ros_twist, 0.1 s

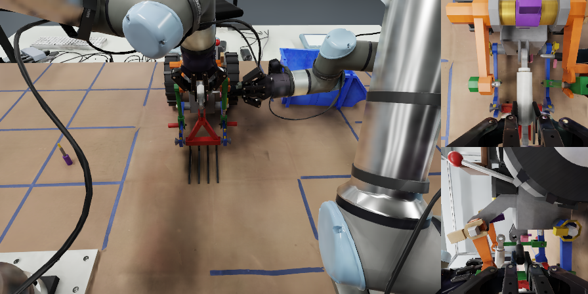R 530 -78 148, -5 100 -8, 4 -8 -100, 14. L 448 16 188, 26 0 -97, 1 -100 0, 21. Camera -127 -1 562, 71 -5 -70, -5 -100 1

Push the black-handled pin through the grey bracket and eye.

right_twist: {linear: {x: 0.000, y: 0.000, z: 0.000}, angular: {x: 0.00, y: 0.00, z: 0.00}}
right_gripper: {position: 0.000}
left_twist: {linear: {x: 0.000, y: 0.000, z: 0.000}, angular: {x: 0.00, y: 0.00, z: 0.00}}
left_gripper: {position: 0.000}
